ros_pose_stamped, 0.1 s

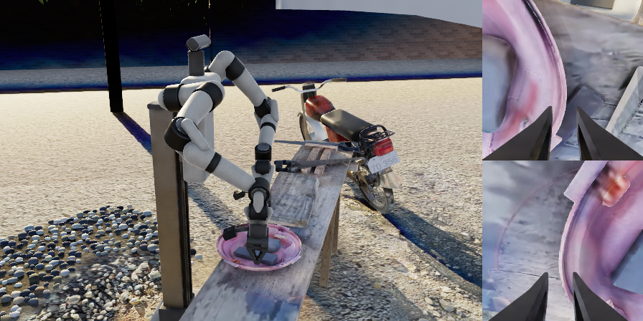R 340 -411 73, -1 0 -100, -13 99 0, 21. L 309 -117 75, 1 0 -100, -12 99 0, 21. Base. Camera 534 -1590 845, -19 92 -34, 98 20 0
right_pose: {position: {x: 0.3400, y: -0.4115, z: 0.0734}, orientation: {x: 0.063, y: -0.998, z: 0.000, w: 0.007}}
right_gripper: {position: 0.0213}
left_pose: {position: {x: 0.3090, y: -0.1166, z: 0.0749}, orientation: {x: -0.062, y: 0.998, z: -0.001, w: 0.006}}
left_gripper: {position: 0.0210}
base: {forward: 0.0000, left: 0.0000, turn_left: 0.000}

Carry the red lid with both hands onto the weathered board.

right_pose: {position: {x: 0.3394, y: -0.4113, z: 0.0668}, orientation: {x: 0.063, y: -0.998, z: 0.001, w: 0.007}}
right_gripper: {position: 0.0206}
left_pose: {position: {x: 0.3083, y: -0.1170, z: 0.0688}, orientation: {x: -0.062, y: 0.998, z: 0.000, w: 0.006}}
left_gripper: {position: 0.0207}
base: {forward: 0.0001, left: 0.0001, turn_left: 0.000}
